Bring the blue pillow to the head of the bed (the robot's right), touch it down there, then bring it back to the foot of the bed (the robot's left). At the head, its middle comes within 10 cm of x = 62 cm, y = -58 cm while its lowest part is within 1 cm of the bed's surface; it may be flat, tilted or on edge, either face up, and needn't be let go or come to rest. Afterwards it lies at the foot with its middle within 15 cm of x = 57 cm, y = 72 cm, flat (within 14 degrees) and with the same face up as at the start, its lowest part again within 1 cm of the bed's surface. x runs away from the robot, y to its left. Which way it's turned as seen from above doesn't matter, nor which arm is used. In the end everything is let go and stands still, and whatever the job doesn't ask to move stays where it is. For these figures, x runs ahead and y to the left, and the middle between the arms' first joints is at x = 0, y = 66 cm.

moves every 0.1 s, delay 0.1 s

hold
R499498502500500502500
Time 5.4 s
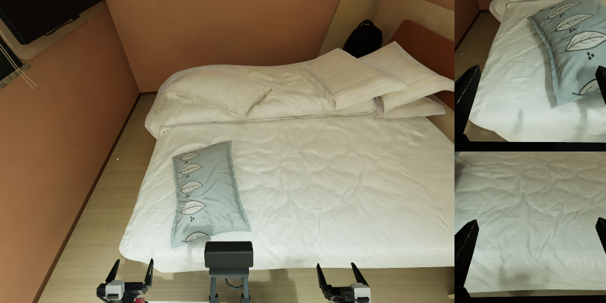C547 R586687298498515599600498502106 L419686301498508600600507501106

R498496504499499505500
R497495507498498507500
R495493510497497508500
R493493513496497510500
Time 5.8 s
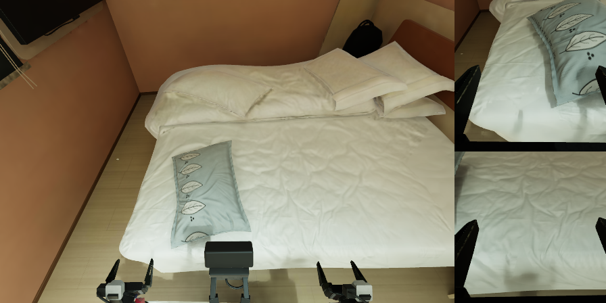C547 R586685300496515599600504503106 L419686301498508600600507501106

R492494516494497512500
R491495519493497513500
R488496521491496514500
R486498524490496514500
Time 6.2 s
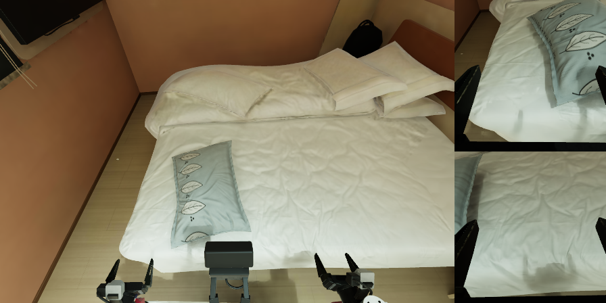C547 R583682305490519598597522506106 L419686301498508600600507501106

R484500527490496515500
R481503529489497516500
R478508530487496515500
R471512530486494515500
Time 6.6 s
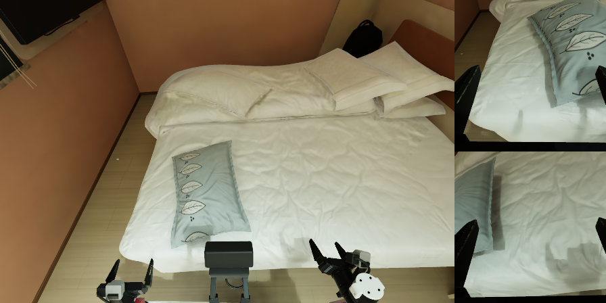C547 R578680315482524595589544505106 L419686301498508600600507501106

R472516531485497516500
R468520530485497515500
R466525529485497514500
R464529527484497514500
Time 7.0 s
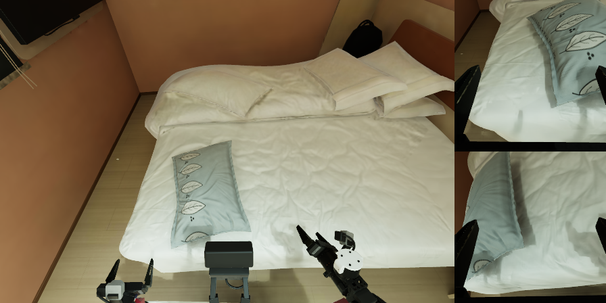C547 R568682326472531591576565501106 L419686301498508600600507501106

R463535524483498513500
R462538521483498512500
R461541517484498511500
R462543513484499510500
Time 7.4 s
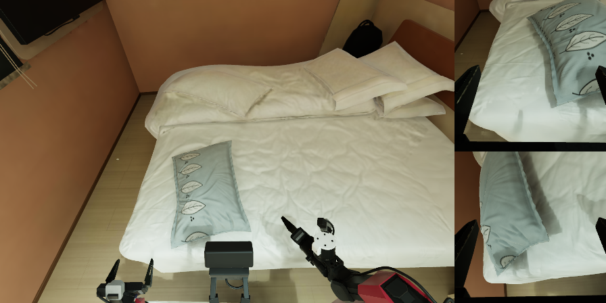C547 R555691335463539585559580489106 L419686301498508600600507501106

R463545508484499509500
R465545504485499508500
R467545501486499507500
R470544498487500506500
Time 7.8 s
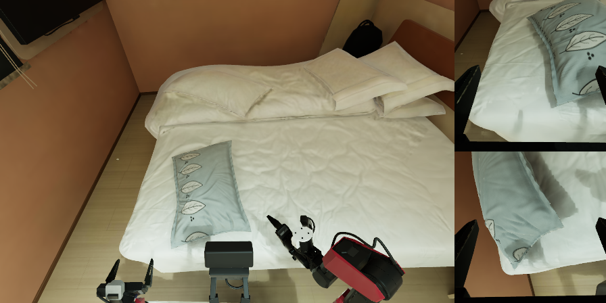C547 R542703338457546578546585475106 L419686301498508600600507501106

R473542496488500506500
R476539494489500505500
R481536493490500504500
R484531493491500503500
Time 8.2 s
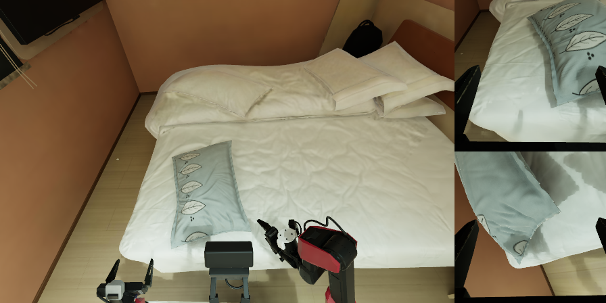C547 R532716338453551572536585463106 L419686301498508600600507501106

R488525493493500502500
R490518495495500501500
R494511497
R496505498
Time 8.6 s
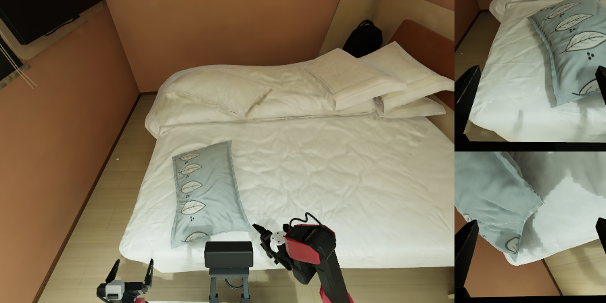C547 R528723336452556568534583456106 L419686301498508600600507501106

R498502499
hold
hold
hold
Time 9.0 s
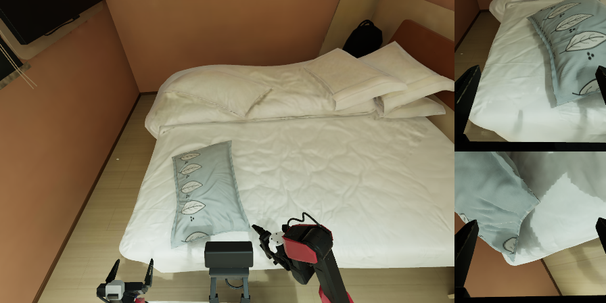C547 R528724335452556567534583456106 L419686301498508600600507501106

hold
hold
hold
hold
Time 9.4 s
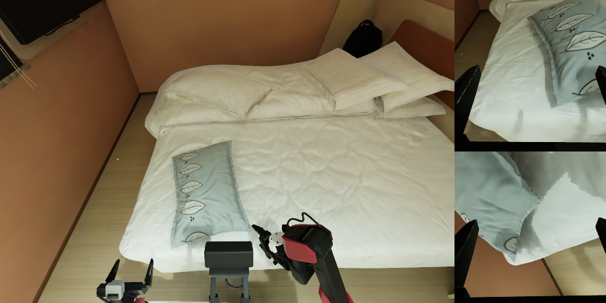C547 R528724335452556568534583456106 L419686301498508600600507501106

hold
R493504508501500502500
R486508516
R481513522502500502500
R481515523502500501500
R482517523502500501492
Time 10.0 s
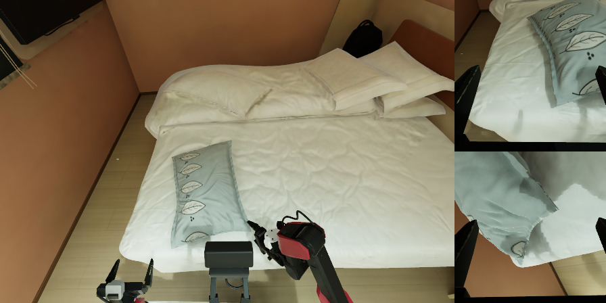C547 R522726341449551569530586459106 L419686301498508600600507501106

R481515523503500501492
R481516523503500501489
R480515524503500502493
R483513521503500502490
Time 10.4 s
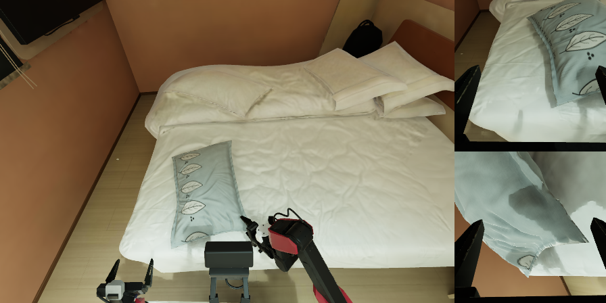C547 R514729350447546572527589463094 L419686301498508600600507501106

R486512518503500501493
R493510510501500500460
R498506505500500499460
R501503502500500499460
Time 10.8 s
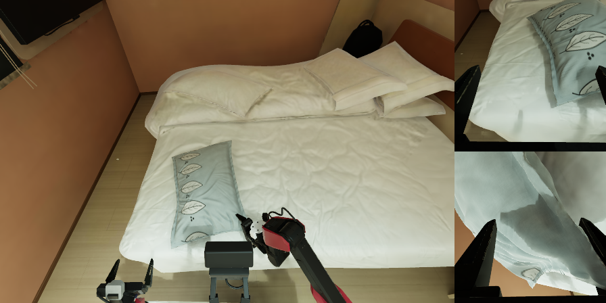C547 R509732356446542573524591466065 L419686301498508600600507501106

R502501502500500499460
R503505500499500498460
R504508498498500497460
R504508498498500497460
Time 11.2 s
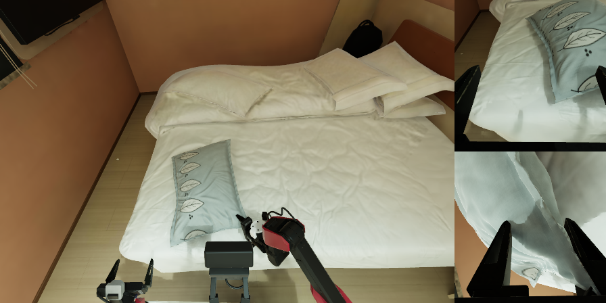C547 R508730357445539574522592468046 L419686301498508600600507501106

R503507498498500497460
R502494500500500499490
R500481501502500501490
R498464503506500504490
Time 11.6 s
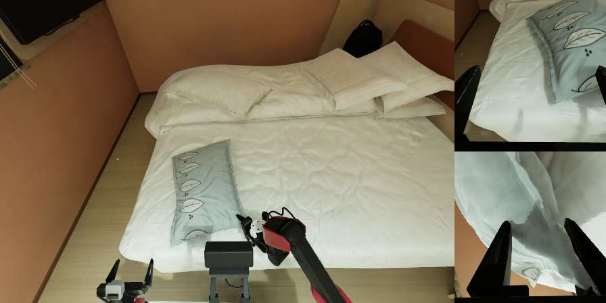C547 R508729357446540574523592468046 L419686301498508600600507501106

R496448505510500507490
R493435508513500510490
R490425510515500513490
R489420511517501515460
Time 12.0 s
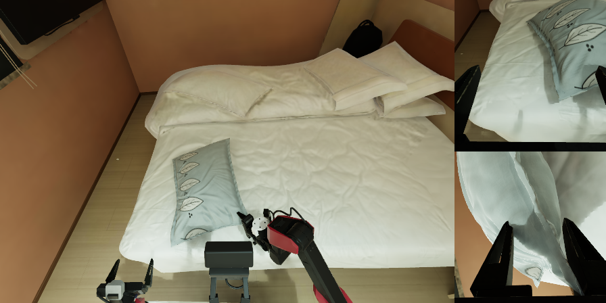C547 R509721357445537575523593471042 L419686301498508600600507501106

R488417511518500516460
R487413511520500517462
R488411510520500517463
R489414508519499517464
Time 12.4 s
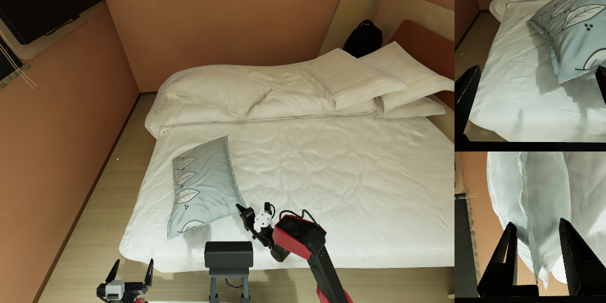C547 R507704360443523579515597483036 L419686301498508600600507501106

R491416507519499516465
R494433504516500514465
R496448502512500512490
R496453501511500512490
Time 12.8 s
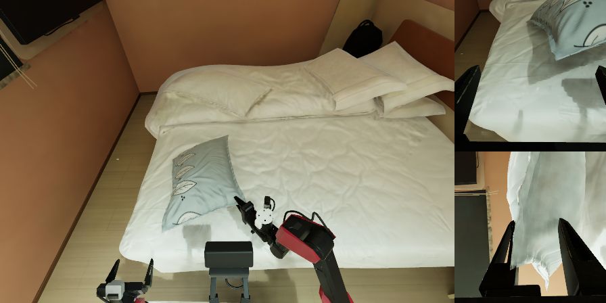C547 R505693361442513580510599491034 L419686301498508600600507501106

R496454501511500511490
R496454501511500511490
R497454502511500512490
R497457502511500511490
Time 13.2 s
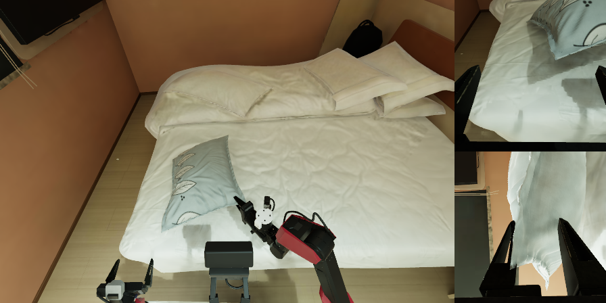C547 R505692361442513580510599491034 L419686301498508600600507501106

R498461502510500510490
R499468501508500508490
R500479500506500506490
R500491500503500503490
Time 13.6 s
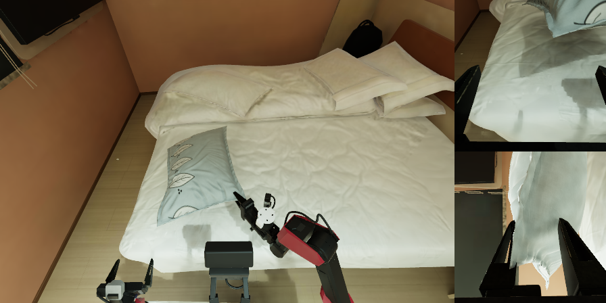C547 R504683362441502581503600499034 L419686301498508600600507501106

hold
hold
hold
R500497500
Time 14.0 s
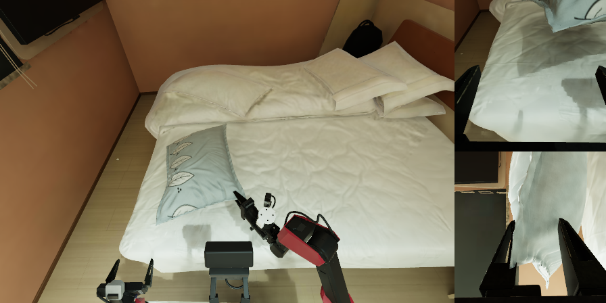C547 R504682362441502581502600499034 L419686301498508600600507501106

R500496500
R500495500
R500494500
R501494500
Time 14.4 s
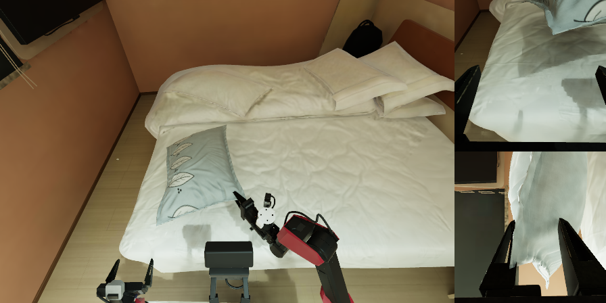C547 R504683362441502581502600499034 L419686301498508600600507501106

R501494500
R500493500
R500493501
R500493501
R513492506502503502490
R527491512501507502490
R538490517501510501490
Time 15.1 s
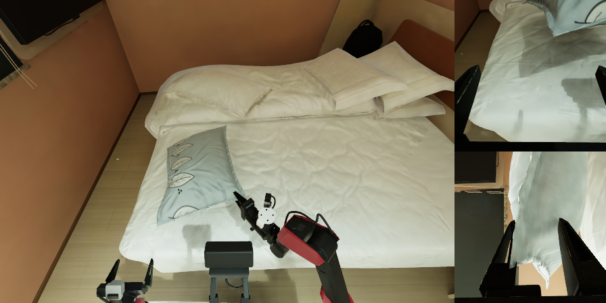C547 R505683362442503581503600498034 L419686301498508600600507501106

R544488520502512501490
R542488518502511501490
R540490515502510501490
R539491513502509501490
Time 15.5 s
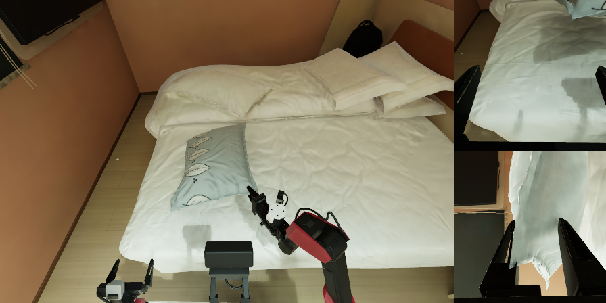C547 R520682369453504588503600497034 L419686301498508600600507501106

R538491513502509501490
R540489513502510502490
R542488513502511502490
R540489512502510501490
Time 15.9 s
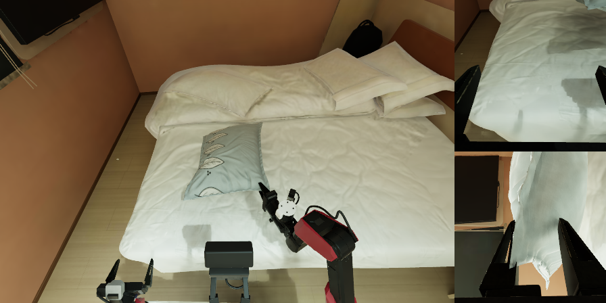C547 R533682373462505593503600496034 L419686301498508600600507501106

R541492511502510501490
R542494510502510501490
R540495509501510501490
R541492509502510501490
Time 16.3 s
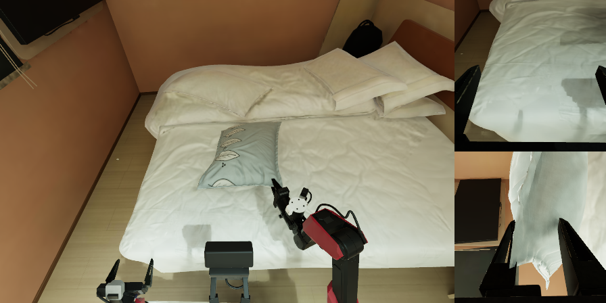C547 R547682377474506596503600495034 L419686301498508600600507501106

R542490509503510501490
R541492508503510501490
R542494507502510500490
R543494506502510500490
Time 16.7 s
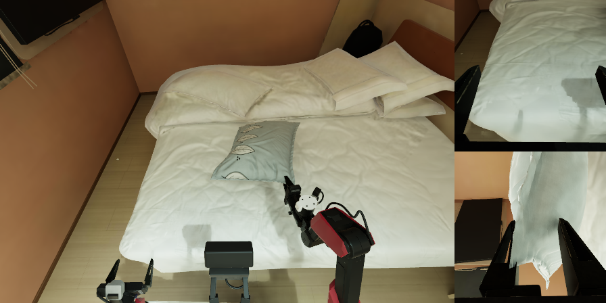C547 R561682380485506599502600494034 L419686301498508600600507501106

R541493506503510501490
R542493505503511501490
R543494504503511500490
R542494504503510500490
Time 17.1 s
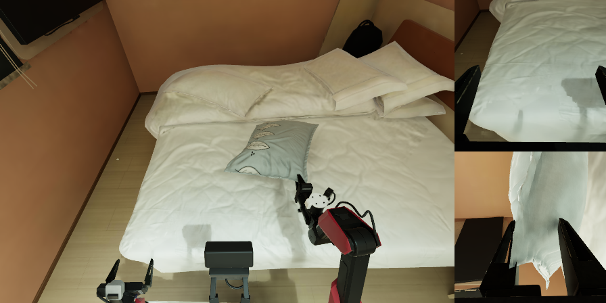C547 R575682382497506600501600494034 L419686301498508600600507501106

R543494503503510500490
R543495503503510500490
R541495503503510500490
R542495503503510500490
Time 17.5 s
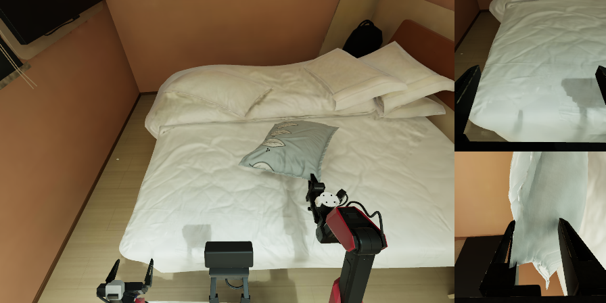C547 R589682383509506599501600493034 L419686301498508600600507501106

R543495503503510500490
R542495502503510500490
R543497501503510500490
R543498500503510500490
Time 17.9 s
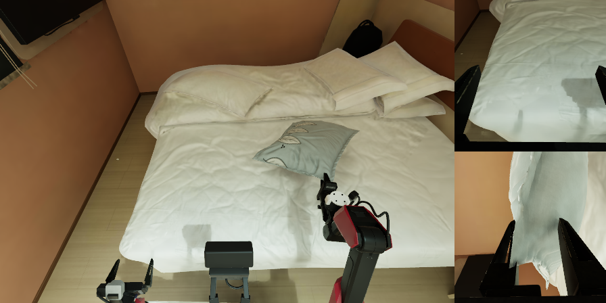C547 R604682383520506598500600494034 L419686301498508600600507501106

R542498500503510499490
R543497499503510499490
R544495499503510499490
R542495498504510499490
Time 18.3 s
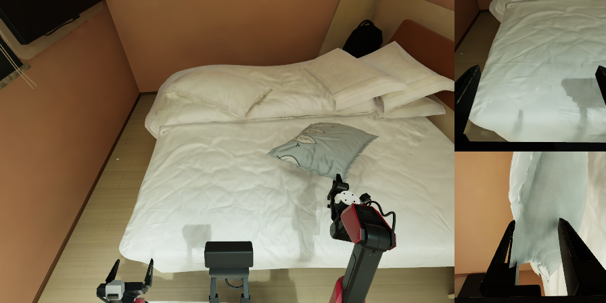C547 R618683383531505595499600494034 L419686301498508600600507501106

R543497497503510499490
R543500497503510499490
R543499497503510499490
R543499496503510499490
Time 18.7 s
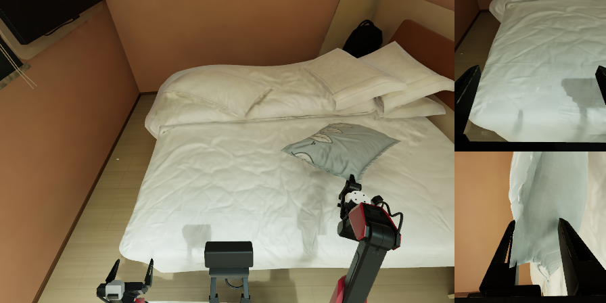C547 R632684382541504591499600496034 L419686301498508600600507501106

R544498494503510498490
R542499494503509498490
R543500494503509498490
R543500494503509498490
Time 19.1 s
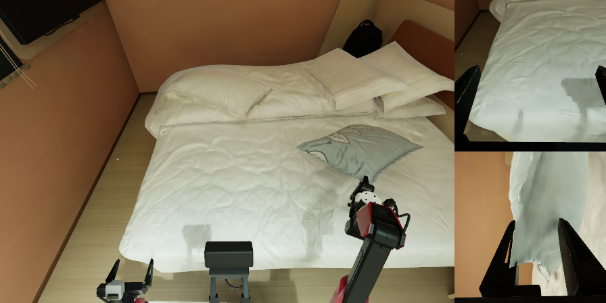C547 R647685380551502586500600498034 L419686301498508600600507501106

R542499493504509498490
R542499492504509498490
R543499491503510498490
R542498492503509498490
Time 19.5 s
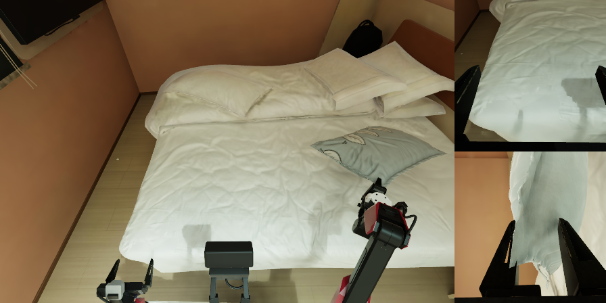C547 R660686378559499581501600500034 L419686301498508600600507501106

R542499491502509499490
R543502490501509500490
R542507490499509501490
R543512490497509502490
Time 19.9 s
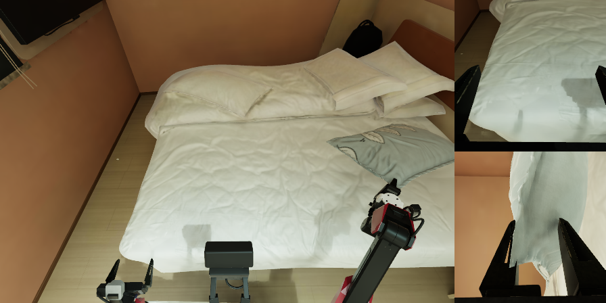C547 R674683376566492575505600506034 L419686301498508600600507501106

R545517490495509504490
R544522490494509505490
R545528490492509507490
R546535490490509510490
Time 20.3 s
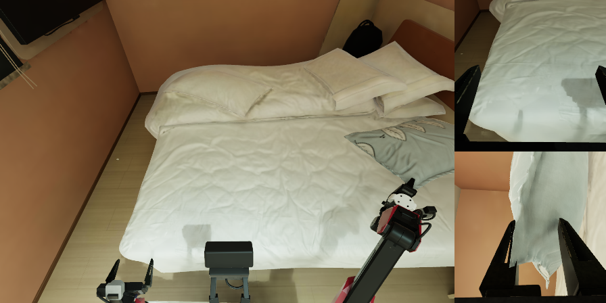C547 R688678373572483568512599512034 L419686301498508600600507501106

R547539491488508511490
R557539492488509512490
R570536489489511511490
R567533487490511510490
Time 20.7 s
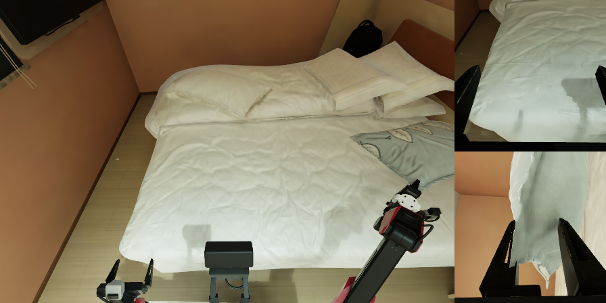C547 R692680373573485566511599510034 L419686301498508600600507501106

R573532483491513510490
R564533484491512510490
R570535485490512511490
R562536488490510511490
